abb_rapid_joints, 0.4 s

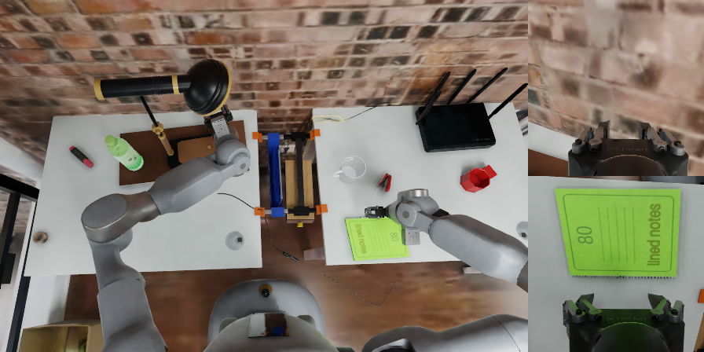R joints -118 -23 43 113 -55 27 -27, 380 -394 59, 22 1 -98, -3 100 0, 83. L joints -2 -62 63 -76 -101 -9 -66, 758 159 165, 86 26 -44, 32 -95 6, 41. Camera 168 5 1148, 31 -1 -95, -4 -100 0
T_ROB_R: MoveAbsJ [-117.8,-23.2,43.3,112.7,-55.2,27.0,-27.3], vmax, fine, tool0;
T_ROB_R: g_MoveTo 83.5;
T_ROB_L: MoveAbsJ [-1.7,-62.1,63.0,-76.3,-101.3,-9.3,-65.8], vmax, fine, tool0;
T_ROB_L: g_MoveTo 41.0;

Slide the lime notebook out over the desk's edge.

T_ROB_R: MoveAbsJ [-119.9,-23.8,43.8,112.0,-56.1,25.1,-26.6], vmax, fine, tool0;
T_ROB_R: g_MoveTo 83.8;
T_ROB_L: g_MoveTo 41.8;
